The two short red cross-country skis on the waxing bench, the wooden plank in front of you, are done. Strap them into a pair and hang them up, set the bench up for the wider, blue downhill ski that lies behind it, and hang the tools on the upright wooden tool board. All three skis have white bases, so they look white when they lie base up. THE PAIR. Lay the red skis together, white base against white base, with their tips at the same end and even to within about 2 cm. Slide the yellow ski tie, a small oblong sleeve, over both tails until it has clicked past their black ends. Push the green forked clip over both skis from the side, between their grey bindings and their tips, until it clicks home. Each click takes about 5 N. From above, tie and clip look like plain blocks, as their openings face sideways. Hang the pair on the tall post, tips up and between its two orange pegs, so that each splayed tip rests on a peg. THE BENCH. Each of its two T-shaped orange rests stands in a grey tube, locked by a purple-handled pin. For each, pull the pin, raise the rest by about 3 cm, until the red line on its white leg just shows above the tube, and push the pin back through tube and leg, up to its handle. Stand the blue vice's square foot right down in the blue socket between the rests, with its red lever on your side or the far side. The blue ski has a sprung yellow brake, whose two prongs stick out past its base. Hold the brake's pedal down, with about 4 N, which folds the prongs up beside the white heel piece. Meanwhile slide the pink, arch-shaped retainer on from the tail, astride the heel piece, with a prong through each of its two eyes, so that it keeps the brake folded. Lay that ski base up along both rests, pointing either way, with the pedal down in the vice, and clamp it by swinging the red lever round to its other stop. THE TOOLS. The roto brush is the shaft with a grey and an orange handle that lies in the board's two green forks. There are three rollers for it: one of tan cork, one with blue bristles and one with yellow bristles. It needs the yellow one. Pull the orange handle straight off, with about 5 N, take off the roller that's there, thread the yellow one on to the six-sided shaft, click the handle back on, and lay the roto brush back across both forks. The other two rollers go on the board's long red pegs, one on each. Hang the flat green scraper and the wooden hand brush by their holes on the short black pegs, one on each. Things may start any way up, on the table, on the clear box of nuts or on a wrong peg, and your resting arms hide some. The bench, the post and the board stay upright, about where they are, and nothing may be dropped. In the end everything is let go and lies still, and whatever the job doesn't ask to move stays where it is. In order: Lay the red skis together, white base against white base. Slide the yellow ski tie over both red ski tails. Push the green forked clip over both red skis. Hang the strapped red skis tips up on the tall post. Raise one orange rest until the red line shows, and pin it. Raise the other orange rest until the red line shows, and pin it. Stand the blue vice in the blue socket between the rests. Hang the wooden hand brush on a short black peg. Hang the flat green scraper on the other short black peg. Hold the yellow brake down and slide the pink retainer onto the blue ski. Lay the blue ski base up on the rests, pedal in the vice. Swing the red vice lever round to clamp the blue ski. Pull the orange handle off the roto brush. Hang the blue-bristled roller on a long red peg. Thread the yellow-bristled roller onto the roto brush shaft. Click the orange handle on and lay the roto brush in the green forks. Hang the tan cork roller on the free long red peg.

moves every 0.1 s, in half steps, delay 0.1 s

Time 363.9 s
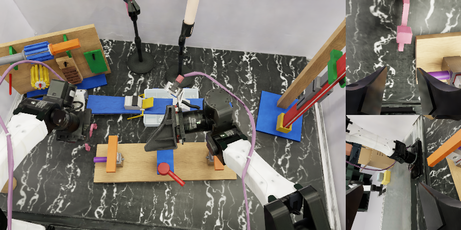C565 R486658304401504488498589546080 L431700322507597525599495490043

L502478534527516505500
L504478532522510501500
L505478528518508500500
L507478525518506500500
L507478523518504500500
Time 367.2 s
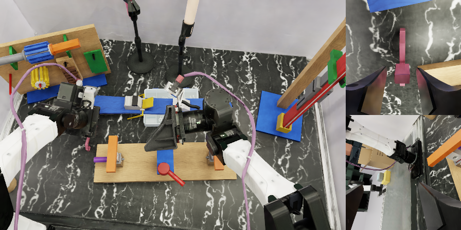C565 R486658304401504488498589546080 L433709332508593536598500481043

L500506500
L500506500
L500508498
L500506498
L500506498
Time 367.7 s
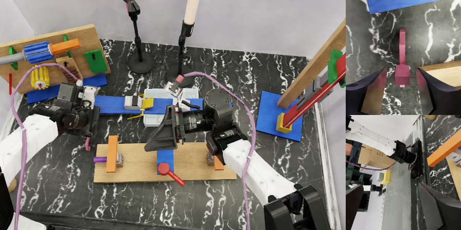C565 R486658304401504488498589546080 L433710332508593536598499481043

hold
hold
hold
hold
L500500500500500502460
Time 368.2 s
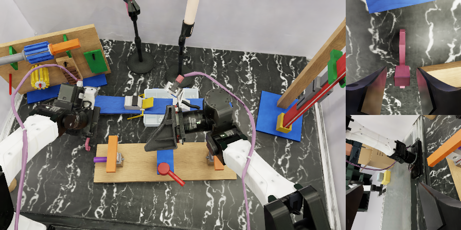C565 R486658304401504488498589546080 L433710332508593536598499481043

L500500500500500502460
L500500500500500500470
L500500500500500500481
L500500500500500500481
L500500500500500500481
R500504502496504496500 L500482500
R499508506493510493500 L500464500
R498514514486520486500 L508438499500498500490
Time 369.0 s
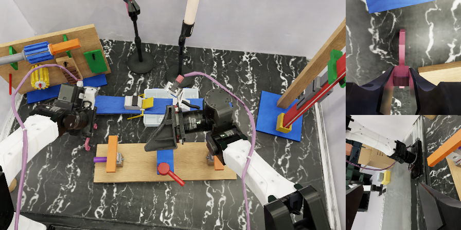C565 R486658304401504489498589545080 L433710332507593536598500481019

R497518525484528482500 L516412500500494500490
R498516536485534478500 L533398524504490498490
R499508544487538477500 L543398541506484497490
R501498540494532481500 L535420538504484498490
R503496542494532483500 L530456547498484500490
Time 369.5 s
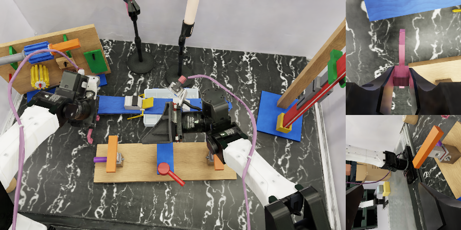C565 R485664310401515505516593532080 L439697337508592539598499483019

R503500546494532483500 L522482552494484501490
R504500548496530482500 L524486564494484501490
R504504554494532483460 L527490573498486500490
R505514558492532481460 L527492577500488500490
R507524556490532481460 L524496570500490500490
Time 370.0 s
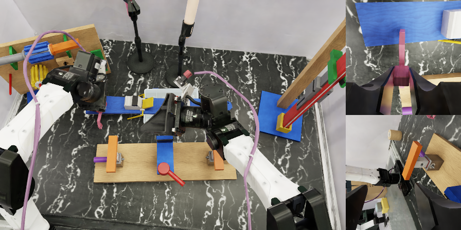C565 R485666319406526522531592524056 L445697349505593537599499490019

R508540566484536480460 L531504557500490502490
R509554575479540476463 L537506544500492502490
R507544560482530482481 L531496527500494502490
R507546562482532480500 L532488514
R507548564480534480500 L529484503
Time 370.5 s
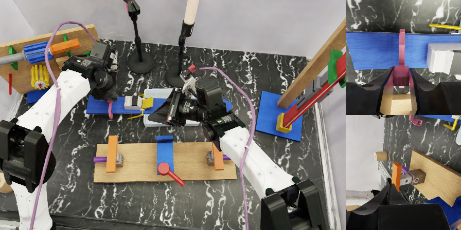C565 R487673331416539537546588509000 L451701360503593537600500493019

R507536556484530484500 L522486499
R503544560482530482500 L514488500
R503550560480532480500 L506488499
R499542557482528484500 L502488500
R493546559482530482500 L500488500
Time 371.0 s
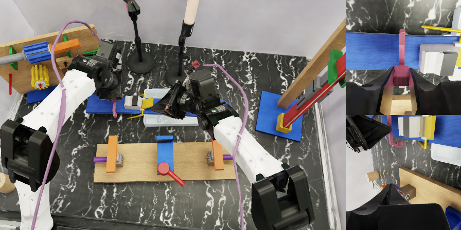C565 R488681343429552547555583492000 L454701360502593537600500493019

R488548556482530482500 L500488500
R485542558484528484500 L500488500
R486544550486524486500 L500488502
R490542537488520487500 L500490502
R491538527491518489500 L500494502
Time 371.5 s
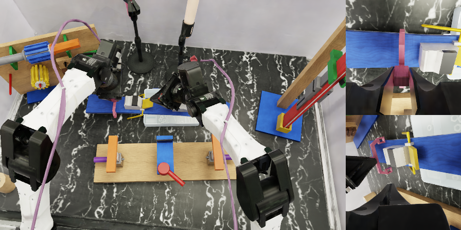C565 R487689355442562553560576477000 L454700360502593536600500494019

R488530521493514491500
R486522516495510493500
R485512510498508496500
R488514503
R490516499
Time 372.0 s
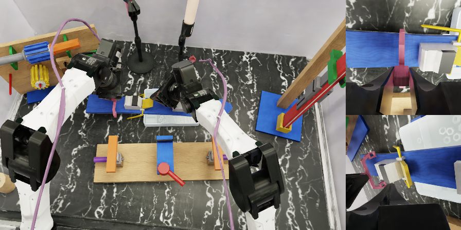C565 R487694359449566555562573471000 L454699360502593536600500494019

R488520499
R488526497
R488528497
R488524497
R488520497
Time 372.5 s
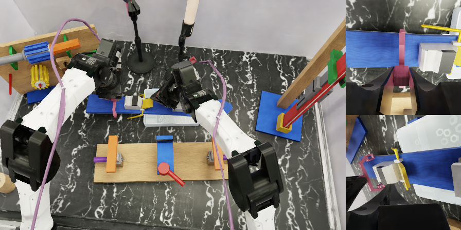C565 R487695359450567555562572470000 L454699360502593536600500494019

R488516497
R487516495
R487514495
R487516495
R489514495
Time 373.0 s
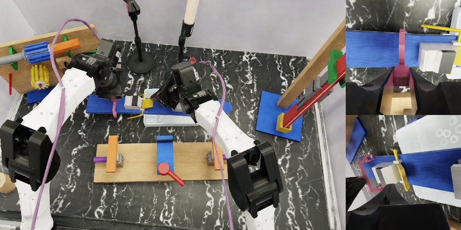C565 R487696360450566555562572470000 L454699360502593536600500494020

R492510497
R496504498
hold
R502496502
hold
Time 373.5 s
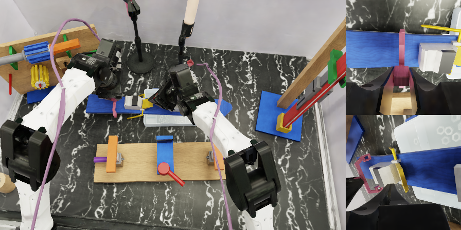C565 R485698359450567555562572469000 L454699360502593536600500494020

hold
R502508500
R500518498
R498526496498502498500
R496532496
R505542495495504495500
R517556490491504489500
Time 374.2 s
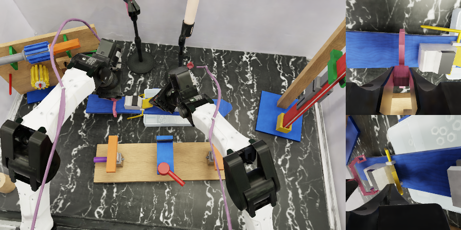C565 R486701358451567555562572468000 L454699360502593537600500494020

R534572484484506484500
R549598474477508477500
R549596474477508477500
R553606468473506477500
R552614460471504477500
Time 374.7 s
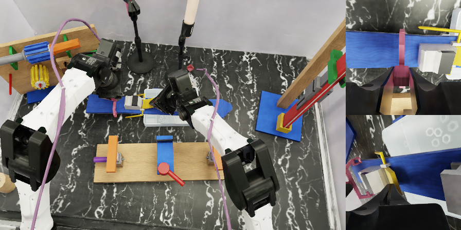C565 R486704358452568556562571468000 L454699360502593537600500494020

R551624452467502478500
R548630444465500476500
R548632442463500474500
R546624442465500476500
R548618444465500476500
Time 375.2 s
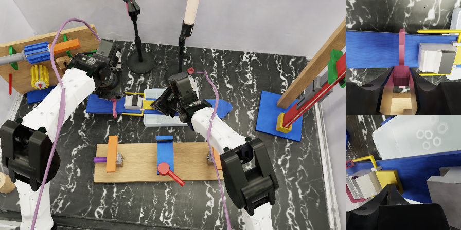C565 R487708358453568556563571467000 L454699360502593537600500494020

R549622440463500474500
R549622440463500472500
R549622440463500472500
R549622440463500472500
R549622440463500472500
R549622440463500472500
R549622440463500472500
R549622440463500472500
R549622440463500472500
R549622440463500472500
R549622440463500472500
R549622440463500472500
R549622440463500472500
R549622440463500472500
R500500500500500500500
hold
R502506498
R504510496
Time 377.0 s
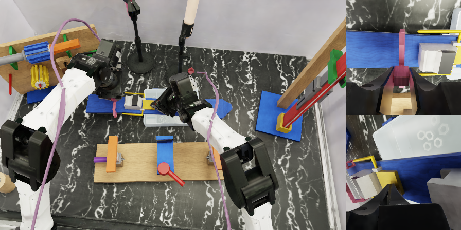C565 R487707359452567556562572468000 L454699360502593537600500494020

R505512493
R505514491496500496500
R507516491493500495500
R507516489493500495500
R507516489493500495500
R515540476485500490500
R526566461476498485500
R534588448469498479500
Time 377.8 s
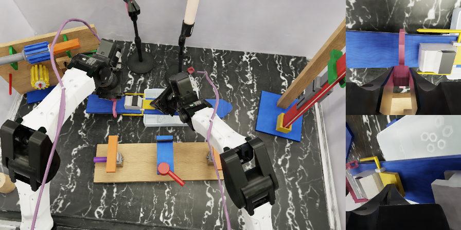C565 R486707359451566557561573468000 L454699360502593537600500494020

R536596445467498478500
R541608437463498474500
R544618432461498472500
R546626428458498471500
R546626428458498471500
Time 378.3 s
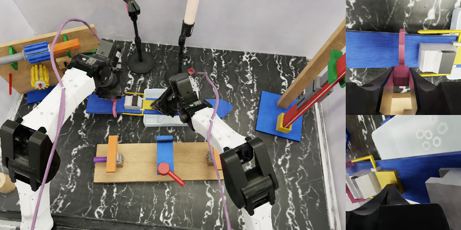C565 R487708358452567556562571467000 L454699360502593537600500495020

R546624428458498471500
R546624428458498471500
R546624428458498471500
R546624428458498471500
R546624428458498471500
R546624428458498471500
R546624428458498471500
R546624428458498471500
R546624428458498471500
R546624428458498471500
R546624428458498471500
R546624428458498471500
R500500500500500500500
hold
R502502498
R504506496
R512532480489500493500
R522556465480500486500
R531580452472500481500
R534586448469500479500
R539602439465498476500
R544614430461498472500
R547624424458498471500
R547624424458498471500
R547622424458498471500
R547622424458498471500
R547622424458498471500
R547622424458498471500
R547622424458498471500
R547622424458498471500
R547622424458498471500
R547622424458498471500
R547622424458498471500
R547622424458498471500
R547622424458498471500
R547622424458498471500
R500500500500500500500
hold
R502502498
R504506496
R504506496 L506498503
R504506496 L513496505504502500490
R504506496 L517496508
R504506496 L517496508
R504506496 L521496508
R504506496 L523496509
R504506496 L523496511
R504506496 L521496512
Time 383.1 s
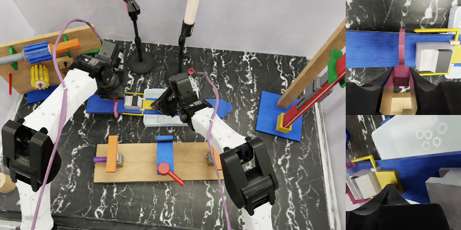C565 R487708358452567556562571467000 L456699359502593537600501493020

R504506496 L518498512
R504506496 L511502511
R504506496 L509504509
R504506496 L509504509
R504506496 L509506507
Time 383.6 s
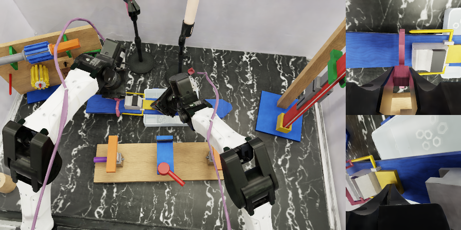C565 R487708358452567556562571467000 L458698360503592539600500493020

R504506496 L506510503
R504506496 L502516500
R504506496 L500512496
R502506496 L498506496
R502506496
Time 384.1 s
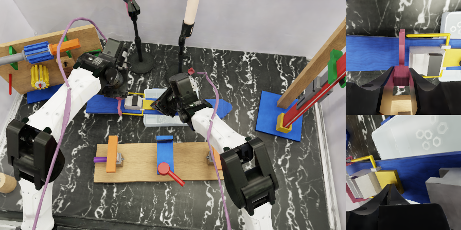C565 R487708358452567556562571467000 L459699361503592539600500494020

R504506496
R504506496
R502506496 L504498500
R504506496 L510498499
R504506496 L512498499
R502506496 L516500500
R502506496 L518504500
R502504498 L518504502
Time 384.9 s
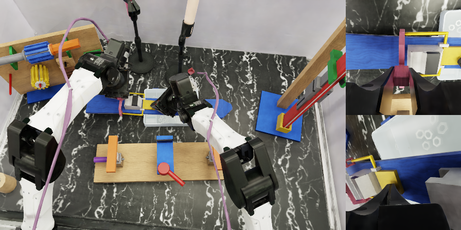C565 R487708358452567556562571467000 L460699361502592538600500494020

R502504498 L520504502
R502504498 L522502501
R502504498 L520502500
R502504498 L520502502
R502504498 L520502502
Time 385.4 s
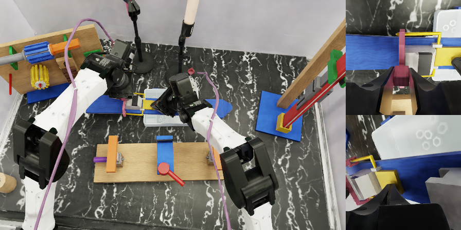C565 R487708358452568556562571467000 L463699360502592538600500493020

R502504498 L520502500
R502504498 L514502500
R502504498 L508500501
R502504498
R502504498
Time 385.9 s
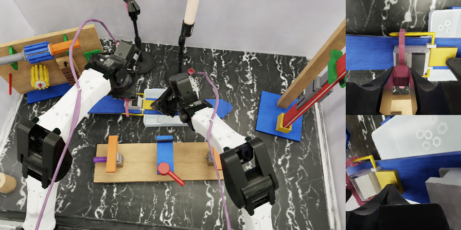C565 R487708358452568556562571467000 L465700360502592538600500493020

R502504498
R502504498
R502504498
R502504498
R502504498
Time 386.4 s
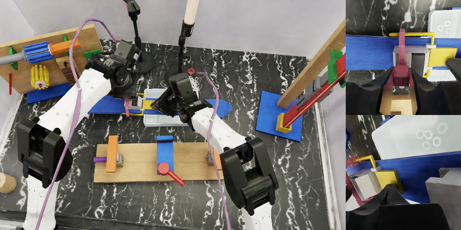C565 R487708358452568556562571467000 L465700360502592538600500494020

R502504498
R502482498 L500500500502500500521
R502462498 L500500500502500500521
R507436493 L500500500502500500519
R511410491502500496500
R530398478507498491500 L498494498
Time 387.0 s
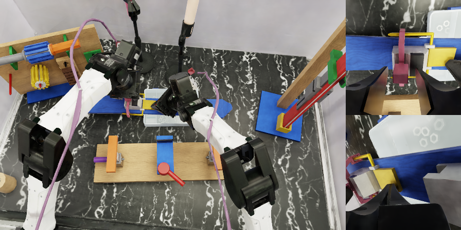C565 R488708357453571553563569464000 L466700360502592538600500493040

R545386471515496488500 L497490494
R551380472523494489500 L497486490
R557378471529494489500 L496472484
R559382475531492488500 L495458478
R568392476531494488500 L493444473
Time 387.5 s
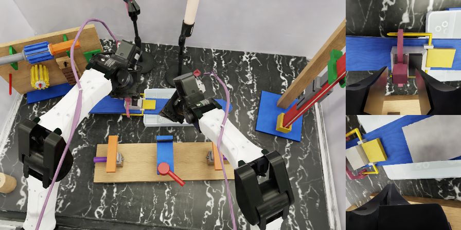C565 R495700346461578549572559464000 L466700360502592539600500493040

R553406490529494493500 L493442475
R553408488529494493500 L494432481504506500500
R553408486531494490500 L496426484506512497500
R559406475531494486500 L496424484507518495500
R549408488529496491500 L496434484505518495500
